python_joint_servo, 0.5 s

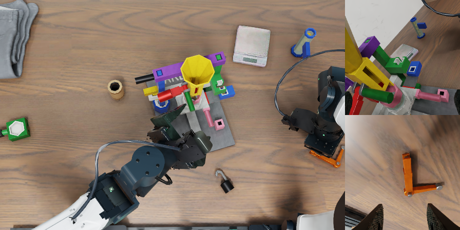R joints -11 92 58 -63 17 -65, 225 -347 90, -17 -27 -95, 82 -58 2, 40. L joints -53 59 25 20 -10 26, 243 -9 223, 73 -64 -24, -66 -58 -47, 90. Camera 22 38 925, 33 0 -95, 0 -100 0
right.servo_j([-0.192, 1.611, 1.017, -1.095, 0.300, -1.135])
right.gripper.move(0.040)
left.servo_j([-0.923, 1.036, 0.432, 0.358, -0.183, 0.462])
left.gripper.move(0.090)

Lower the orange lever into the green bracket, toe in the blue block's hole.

right.servo_j([-0.289, 1.718, 1.094, -1.119, 0.270, -1.303])
left.servo_j([-0.933, 1.036, 0.424, 0.361, -0.206, 0.463])
left.gripper.move(0.091)
